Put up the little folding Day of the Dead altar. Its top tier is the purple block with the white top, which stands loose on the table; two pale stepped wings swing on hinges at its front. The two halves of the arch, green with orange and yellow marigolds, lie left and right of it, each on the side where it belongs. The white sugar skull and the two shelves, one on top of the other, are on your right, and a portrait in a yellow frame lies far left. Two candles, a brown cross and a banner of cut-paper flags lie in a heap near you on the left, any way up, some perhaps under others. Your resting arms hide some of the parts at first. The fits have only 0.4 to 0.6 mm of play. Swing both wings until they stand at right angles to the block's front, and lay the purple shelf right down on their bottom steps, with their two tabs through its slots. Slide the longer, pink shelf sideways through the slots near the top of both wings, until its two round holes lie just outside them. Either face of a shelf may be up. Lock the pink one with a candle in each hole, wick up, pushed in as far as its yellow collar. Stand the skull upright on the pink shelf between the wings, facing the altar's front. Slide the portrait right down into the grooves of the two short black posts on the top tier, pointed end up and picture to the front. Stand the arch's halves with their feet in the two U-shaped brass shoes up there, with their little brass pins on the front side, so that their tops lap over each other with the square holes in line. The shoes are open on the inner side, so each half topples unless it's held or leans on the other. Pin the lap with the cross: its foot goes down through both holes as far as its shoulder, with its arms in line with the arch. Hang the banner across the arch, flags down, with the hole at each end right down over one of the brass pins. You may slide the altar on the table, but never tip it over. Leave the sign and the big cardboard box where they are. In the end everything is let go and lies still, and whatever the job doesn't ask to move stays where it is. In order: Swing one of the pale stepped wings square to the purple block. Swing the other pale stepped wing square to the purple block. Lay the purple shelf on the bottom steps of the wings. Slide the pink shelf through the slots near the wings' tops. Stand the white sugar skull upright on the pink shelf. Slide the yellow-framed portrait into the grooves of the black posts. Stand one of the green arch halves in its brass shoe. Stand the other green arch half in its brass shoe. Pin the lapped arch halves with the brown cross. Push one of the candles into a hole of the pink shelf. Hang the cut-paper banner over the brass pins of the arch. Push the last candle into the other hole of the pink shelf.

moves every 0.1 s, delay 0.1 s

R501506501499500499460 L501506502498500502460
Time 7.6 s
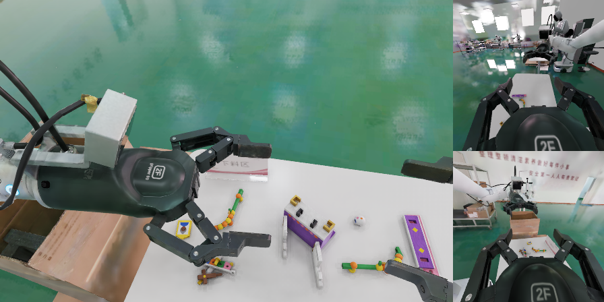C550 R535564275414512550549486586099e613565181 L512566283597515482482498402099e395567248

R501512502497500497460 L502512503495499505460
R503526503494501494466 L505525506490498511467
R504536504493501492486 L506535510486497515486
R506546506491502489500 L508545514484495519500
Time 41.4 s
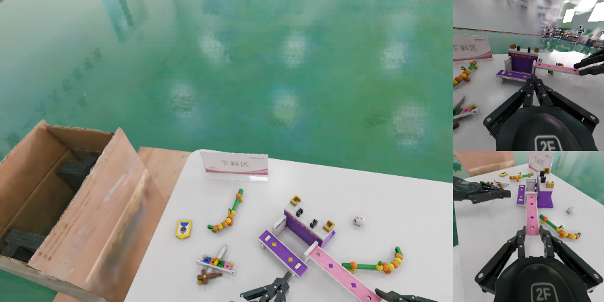C550 R561665274449558564574492566036e603580169 L519669290570522568571482432000e434605194

R504500496
R505501494
R503501496
R501502499
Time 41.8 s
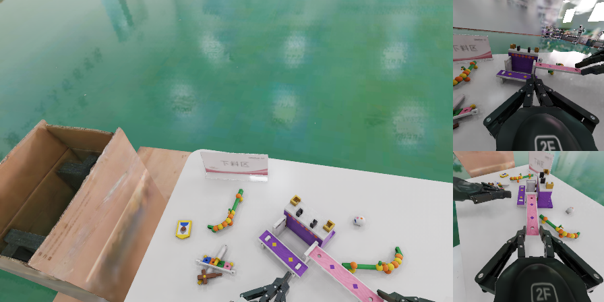C550 R561664274449558564574492566036e603580168 L519669290570522568571482432000e434605194

R500502501
R499502502
R498502502
R497501503
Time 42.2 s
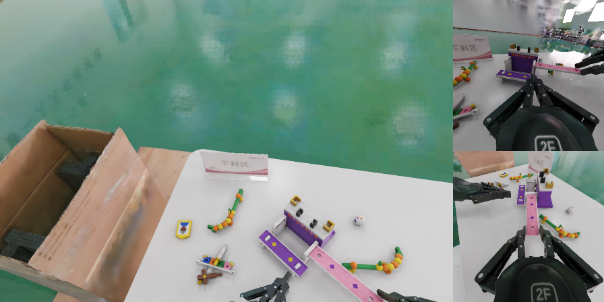C550 R561665274449558564574492566036e603580169 L519669290570522568571482432000e434605194

R497500503
R497499504
R499500502
hold
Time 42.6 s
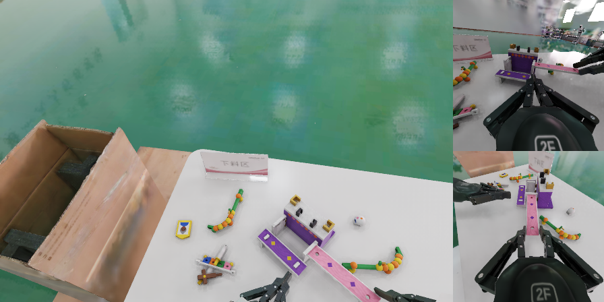C550 R560665275449558564574492566036e603580169 L519669290570522568571482432000e434605194

hold
hold
R498501502500500499508
R496501503
R493501508500501500500
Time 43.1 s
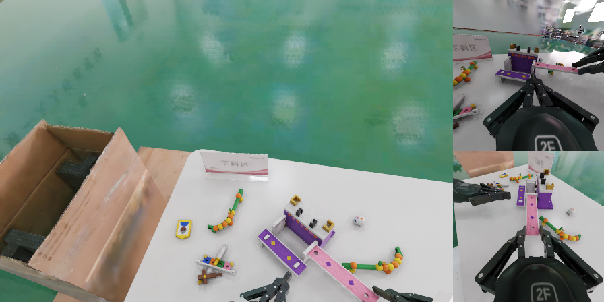C550 R559664276450558564574492566036e603580170 L519669290570522568571482432000e434605194

R489502511
R486501515
R485500517501500500500
R484500518
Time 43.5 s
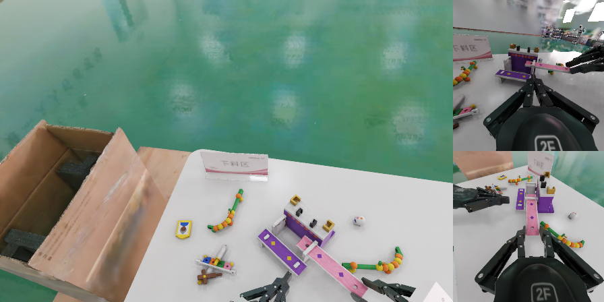C550 R555665281450558564575492565036e602581172 L519669290570522568571482432000e434605194

R483500518
R485500517
R487500515
R491501509
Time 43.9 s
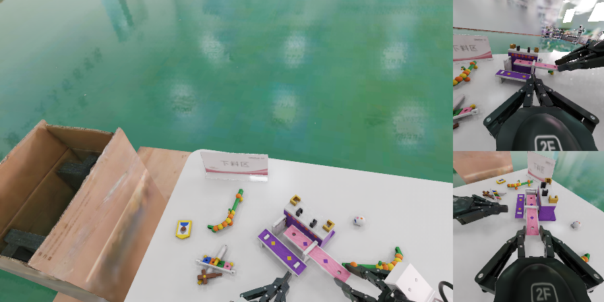C550 R548664288450557565575492565036e600583177 L519669290570522568571482432000e434605194

R495501506
R498502502
hold
R501502499
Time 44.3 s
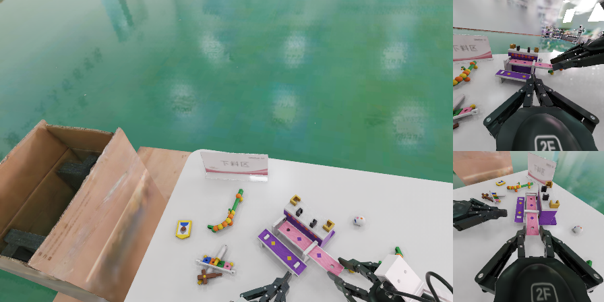C550 R546664291450557565575492565036e599584179 L519669290570522568571482432000e434605194

R501502498
R501502498
R501502499
R501502499
R501502499
R501501499
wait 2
R499500501501500501500
R498499502502501502500
R496499504
R495498505
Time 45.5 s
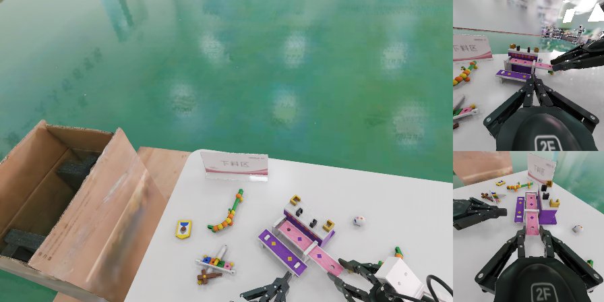C550 R546665290450556566576492565036e598585179 L519669290570522568571482432000e434605194

R496498505
R497498504
R497498504
R498499503
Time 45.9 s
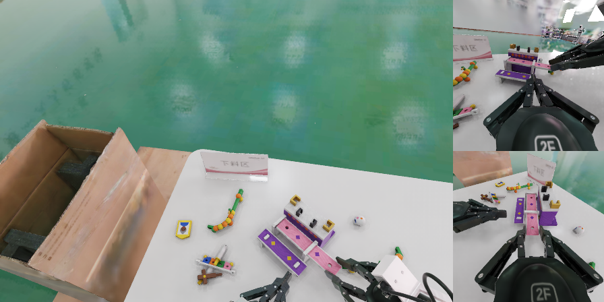C550 R545665292450556566576492565036e597586179 L519669290570522568571482432000e434605194

R498499504
R497499504
R496499504
R496498505
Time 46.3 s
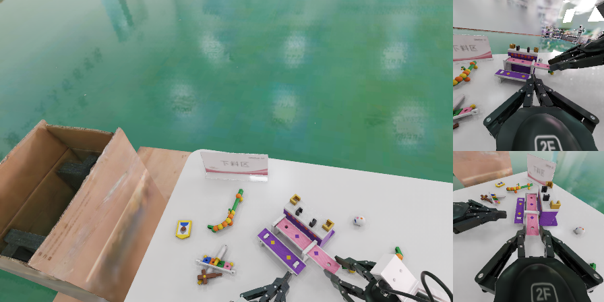C550 R545665292449555566576492565036e597586180 L519669290570522568571482432000e434605194

R497498504
R498498503
R498498503
R498498503
R498498503
R498498503
R498498502
R498498502
R498499503499500499500
R498499502
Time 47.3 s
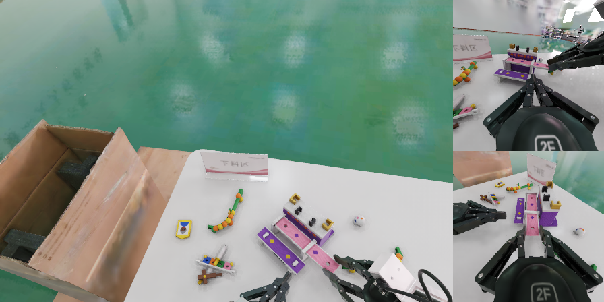C550 R544665293450556566576492565036e597586180 L519669290570522568571482432000e434605194

R498499503
R497499503
R497499504
R496499505
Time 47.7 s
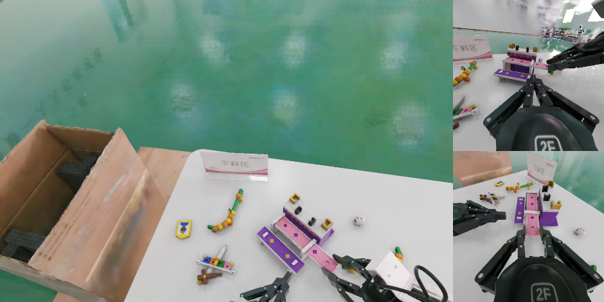C550 R544665293450557565576492565036e597585181 L519669290570522568571482432000e434605194

R497499504
R498499503
R498499502
R498499502
R498499502
R498499502
R498499502
R498499502
R500498499499500500500
R503498497
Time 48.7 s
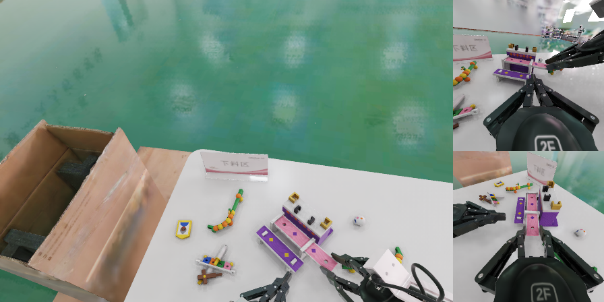C550 R543665294450557565576492565036e597585182 L519669290570522568571482432000e434605194

R501499499
R498498503
R497498504
R497499503
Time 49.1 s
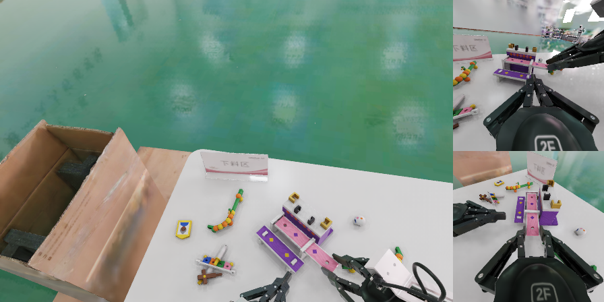C550 R544665294450558565576492565036e598585182 L519669290570522568571482432000e434605194

R497500503
R497500503
R497500503
R497500503
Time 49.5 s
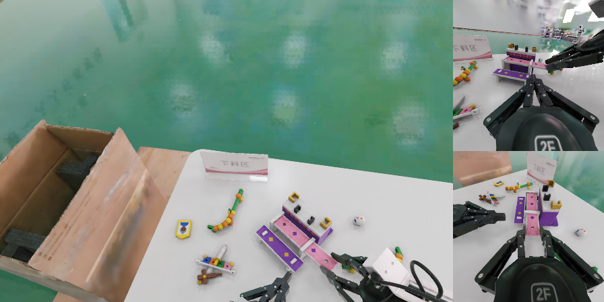C550 R543665294450558565576493565036e598585183 L519669290570522568571482432000e434605194

R496499504
R496499504
R497499503
R497499502
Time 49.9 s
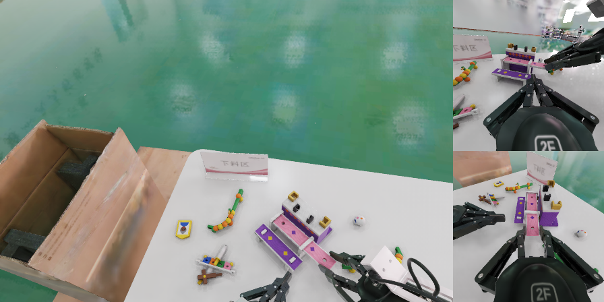C550 R543665295450558565576493565036e597585183 L519669290570522568571482432000e434605194

R498499502
R498499502
R498499502
R498499502
R498499502
R498499502
R500498499500501500500
R502498496
R500499499
R497498503
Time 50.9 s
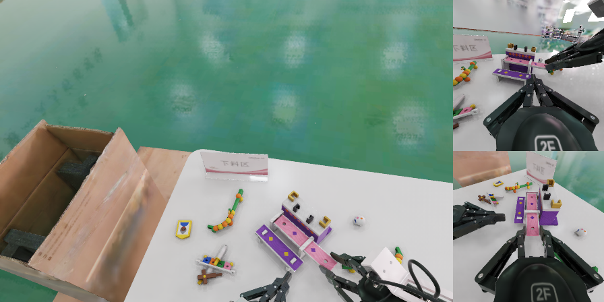C550 R543666294451558565576493564036e598585182 L519669290570522568571482432000e434605194

R496498504
R497499503
R497499503
R497499503
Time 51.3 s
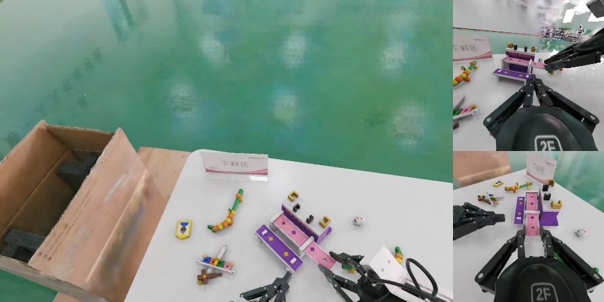C550 R543666295451558565576493564036e597585183 L519669290570522568571482432000e434605194

R497500503
R497500503
R496500504
R496499504
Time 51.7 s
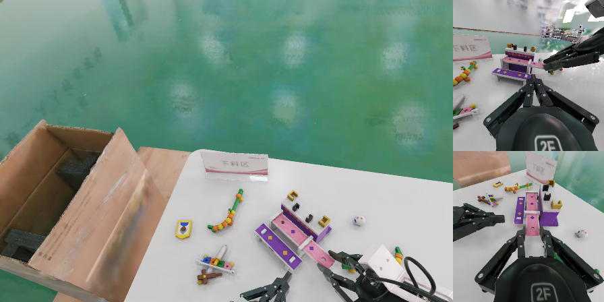C550 R542666296451558565576493564036e597585183 L519669290570522568571482432000e434605194

R497499503
R497499502
R497499502
R498499501
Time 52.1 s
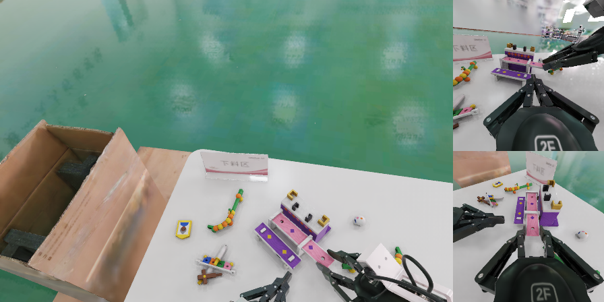C550 R542666296451558565576493564036e597585184 L519669290570522568571482432000e434605194

R498499501
R498499501
R498499501
R498499501
R497499502500501500500
R497500503
R495500505
R493500508
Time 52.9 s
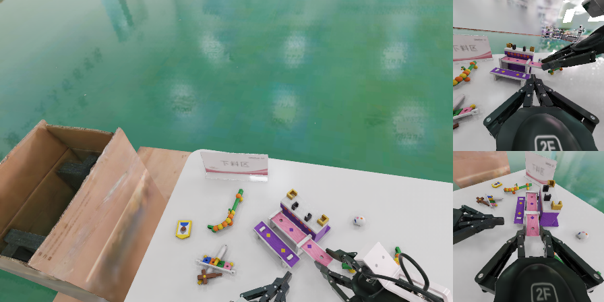C550 R541666297452558565577493563036e597585184 L519669290570522568571482432000e434605194

R491499511
R490499512
R490499511
R491499510500501500500
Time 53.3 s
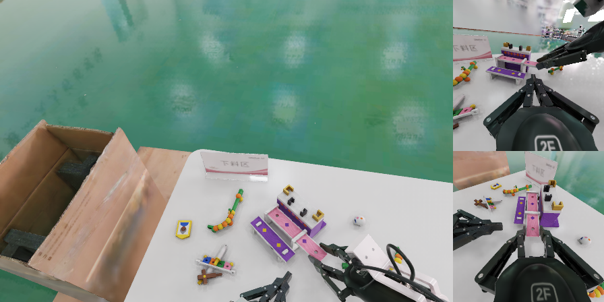C550 R538666301452558565577493563036e595586188 L519669290570522568571482432000e434605194

R493499507
R495498505
R497498502
R497498501
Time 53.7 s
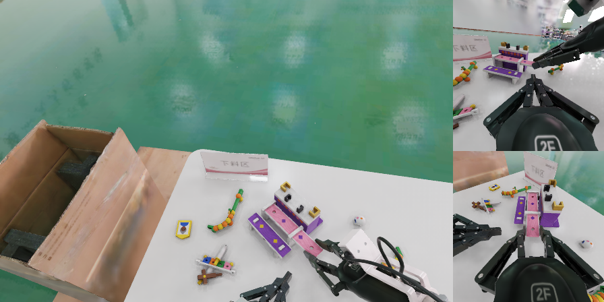C550 R536666303453559566578493562036e594586190 L519669290570522568571482432000e434605194

R498498501
R498498501
R498498501
R498498501
R498498501
R498498501
R497499502
R496499503
R495499506500501500500
R493500508
R492500511
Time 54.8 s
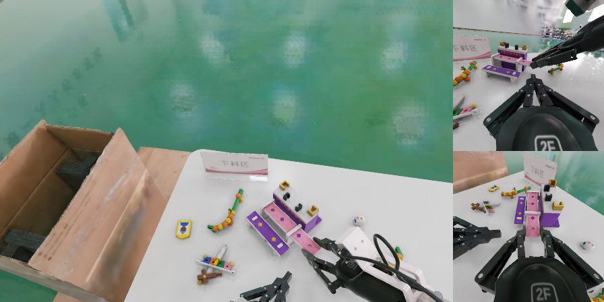C550 R535666304453559566578493562036e594586191 L519669290570522568571482432000e434605194

R491499512
R491499511
R492499509
R494499507
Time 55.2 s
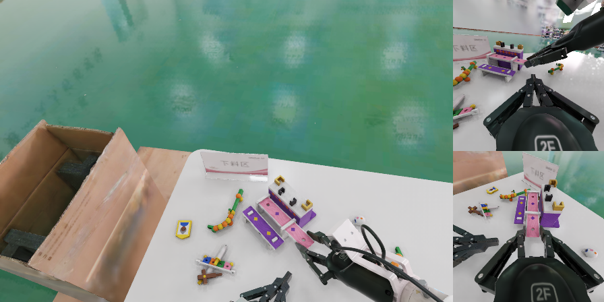C550 R532666309453559566578493562036e592587195 L519669290570522568571482432000e434605194

R496499505
R497499502
R498499501
hold
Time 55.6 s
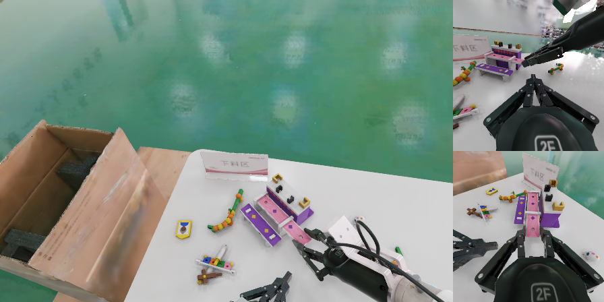C550 R531666310453559566578493562036e591587196 L519669290570522568571482432000e434605194

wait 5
R498499502
R497499503500501500500
R495500506
R494500508
R492500511
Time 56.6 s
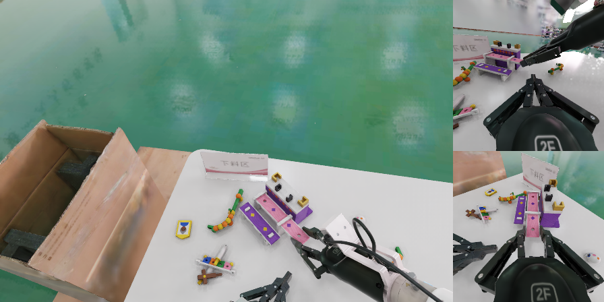C550 R530666312454559566579493561036e590587197 L519669290570522568571482432000e434605194

R491500512
R491499510
R492499509
R494499506
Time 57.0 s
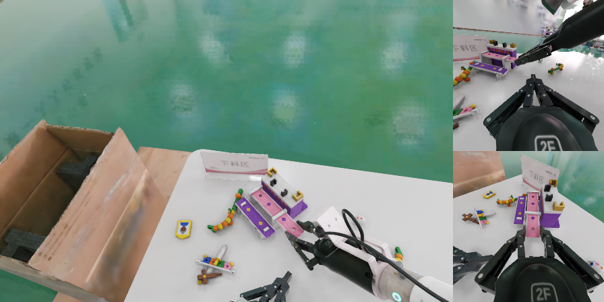C550 R527666316454559567579493561036e587587201 L519669290570522568571482432000e434605194

R495499504
R497499502
R497499502
R498499501
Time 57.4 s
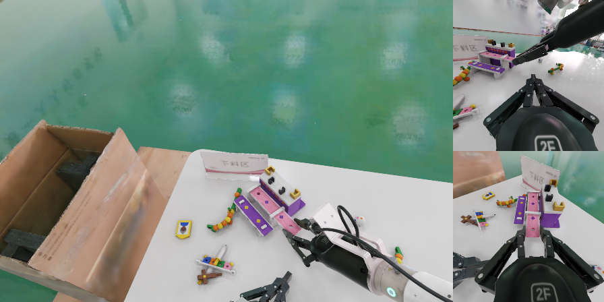C550 R526666317454559567579493561036e586587203 L519669290570522568571482432000e434605194

hold
hold
hold
R499499500500500500514
R499499500500500500508
